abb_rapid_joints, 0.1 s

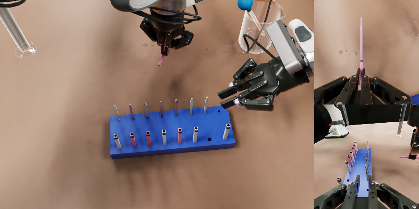R joints -3 32 32 -127 80 136 -145, 402 -107 88, -19 85 -49, 98 17 -9, 22. L joints -31 52 -18 -76 26 126 -36, 564 33 66, 10 5 -99, -34 -94 -8, 6. Camera 6 0 706, 52 6 -85, 5 -100 -5
T_ROB_R: MoveAbsJ [-3.0,32.2,31.8,-127.4,80.0,136.5,-144.8], vmax, fine, tool0;
T_ROB_R: g_MoveTo 22.5;
T_ROB_L: MoveAbsJ [-30.9,51.6,-17.6,-75.9,25.6,125.8,-36.0], vmax, fine, tool0;
T_ROB_L: g_MoveTo 6.4;

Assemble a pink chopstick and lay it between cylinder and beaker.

T_ROB_R: MoveAbsJ [-6.2,38.5,33.1,-126.9,89.1,134.4,-161.1], vmax, fine, tool0;
T_ROB_R: g_MoveTo 22.2;
T_ROB_L: MoveAbsJ [-27.6,55.2,-19.8,-72.1,19.8,125.3,-36.2], vmax, fine, tool0;
T_ROB_L: g_MoveTo 0.0;
